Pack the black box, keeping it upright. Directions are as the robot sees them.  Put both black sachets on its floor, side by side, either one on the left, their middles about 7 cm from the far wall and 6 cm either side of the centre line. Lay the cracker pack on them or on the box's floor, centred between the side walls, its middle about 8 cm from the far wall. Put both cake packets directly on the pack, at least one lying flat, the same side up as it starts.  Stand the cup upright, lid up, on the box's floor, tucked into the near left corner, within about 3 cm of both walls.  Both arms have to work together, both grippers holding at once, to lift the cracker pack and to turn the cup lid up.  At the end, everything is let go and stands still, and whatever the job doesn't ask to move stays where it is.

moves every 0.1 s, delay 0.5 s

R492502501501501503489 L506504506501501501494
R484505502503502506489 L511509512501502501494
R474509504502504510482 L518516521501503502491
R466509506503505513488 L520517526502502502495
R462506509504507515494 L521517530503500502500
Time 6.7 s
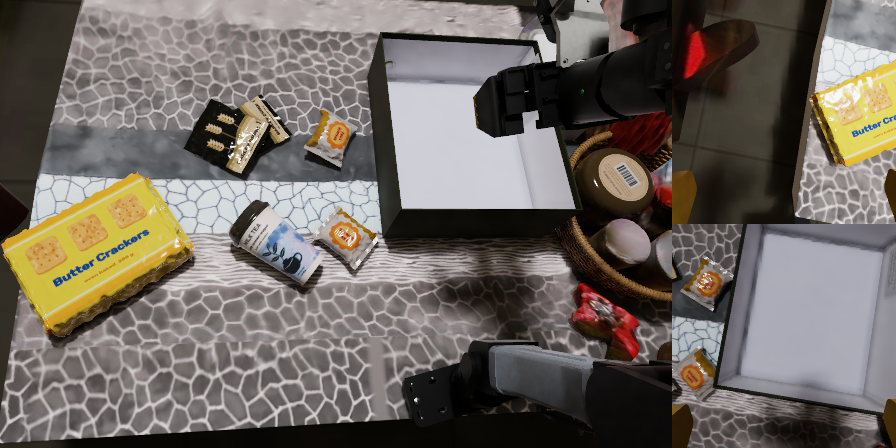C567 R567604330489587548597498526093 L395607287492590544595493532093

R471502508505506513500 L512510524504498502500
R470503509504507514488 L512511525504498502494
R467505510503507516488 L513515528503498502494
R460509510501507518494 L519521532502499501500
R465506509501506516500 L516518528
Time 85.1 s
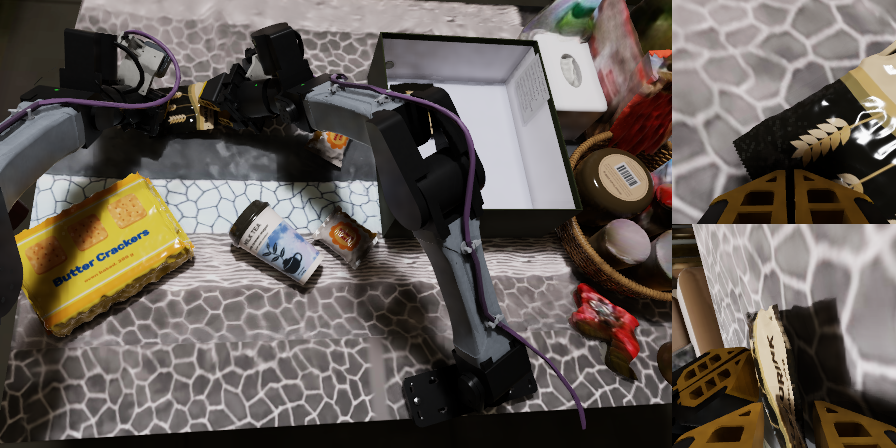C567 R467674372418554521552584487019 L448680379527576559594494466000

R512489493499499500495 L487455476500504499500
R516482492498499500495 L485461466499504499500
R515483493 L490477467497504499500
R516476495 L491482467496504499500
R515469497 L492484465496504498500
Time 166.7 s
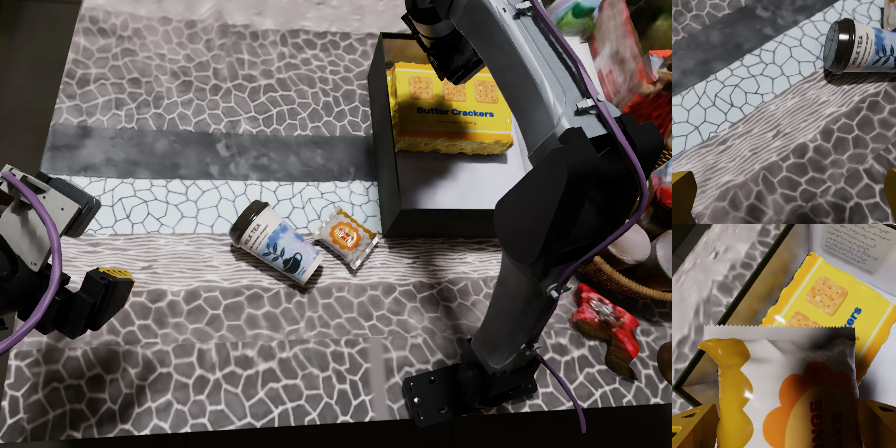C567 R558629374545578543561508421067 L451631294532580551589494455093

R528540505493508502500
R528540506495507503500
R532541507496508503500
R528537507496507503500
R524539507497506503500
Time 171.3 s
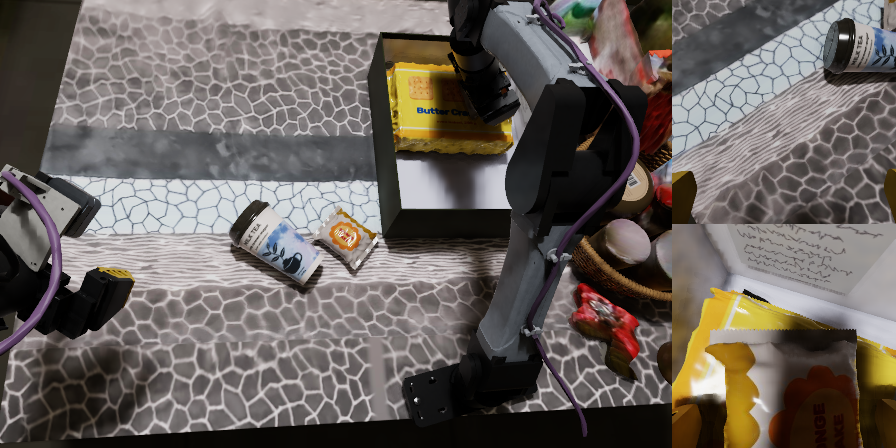C567 R585657381553582523539501408085 L451631294532580551589494455093

R460472466489476502500
R460478462487474501500
R461483460485474501500
R460486461484473501500
R460486462486473501500
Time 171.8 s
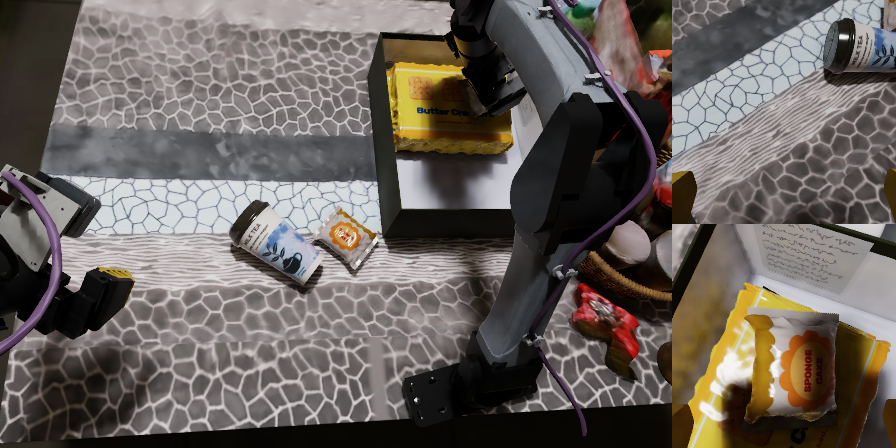C567 R576644377549582530549502413093 L451631294532580551589494455093

R460484462487473501500
R460482462488473501500 L504503501498497500500
R460483462489473501500 L508506503496495500500
R460488461488472501500 L514510504492489499500
R461491461489472501500 L517512506490483499500
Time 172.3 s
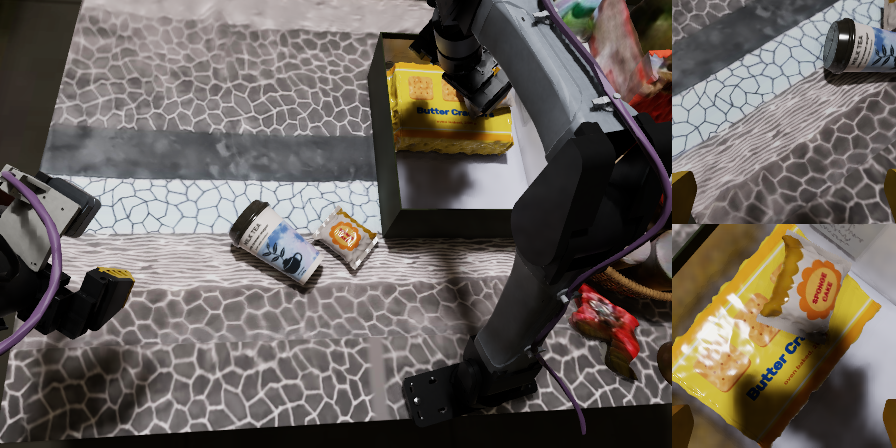C567 R563638368539586532571494430093 L451631294532580551589494455093

R460493462491472501500 L519514506488477499500
R460495462492473502500 L518516504488472499500
R473497470494480502500 L507512504491476500500
R473498472494480502500 L506514503492474501500
R471500472494479502500 L509514504492472501500
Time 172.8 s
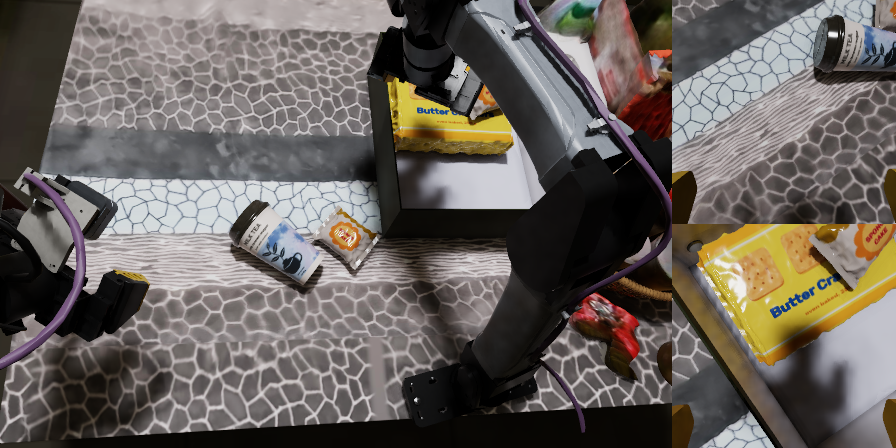C567 R545634356526591532591488461093 L457634293532582547590489458093

R464504467491475500500 L516518504492470502500
R461509463488473499500 L519521503492468502500
R474507471490481499500 L506516503495474503500
R476511474489481498500 L506514504497473503500
R472516475488480497500 L508515504499471504500
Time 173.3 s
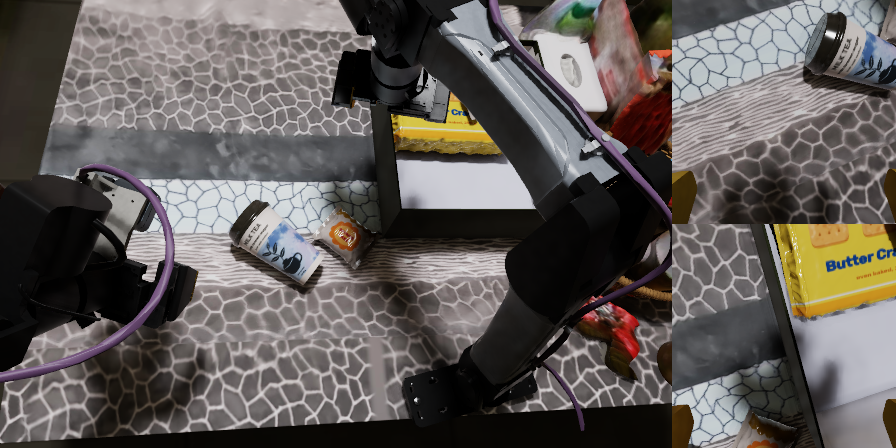C567 R534634348517593532598487485093 L465638294524586544596484478093

R476515479489483497500 L505512505499476504500
R471518477489481498500 L508517502500476505500
R471518476490480500500 L507517503502473505500
R476514479492483500500 L505513504502477505500
R471518477492481501500 L509516503504477505500
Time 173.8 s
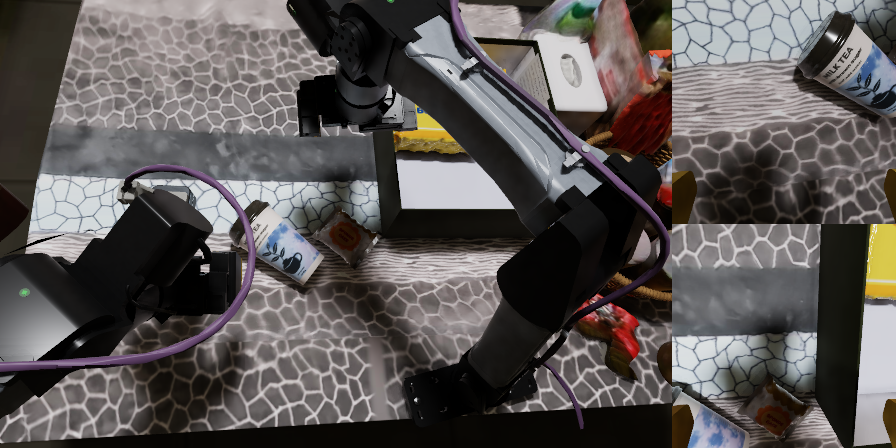C567 R522636340509596528598487512093 L474644294514589543598482506093

R468524477492479501500 L508516504506474505500
R473523480493483501500 L504513504506478505500
R470527478492480501500 L508516503507477505500
R468528477492478502500 L509517504510475504500
R464532474492475502500 L516519507514473503500
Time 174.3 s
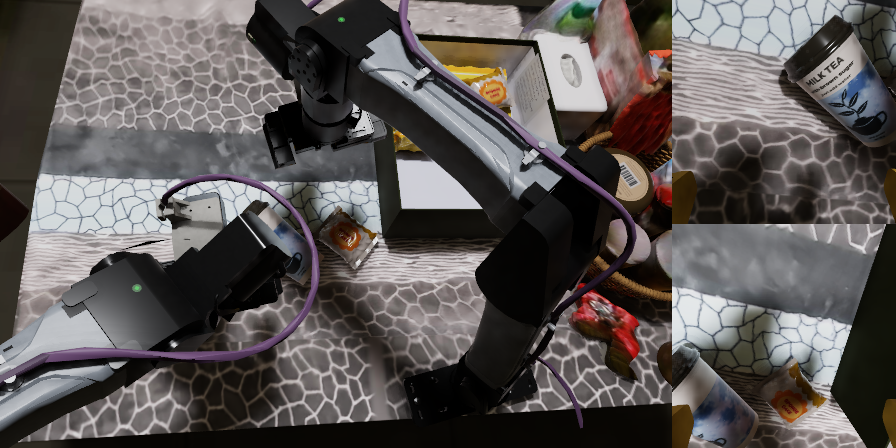C567 R512641333506598521593487534093 L483649294504589545594481528093

R464535472491474502500 L516521505515474502500
R472528477492480502500 L505515505513479503500
R476525481493482502500 L503510508514481501500
R479522482494483502500 L503506510514483501500
R480522482494484501500 L506508509514485501500
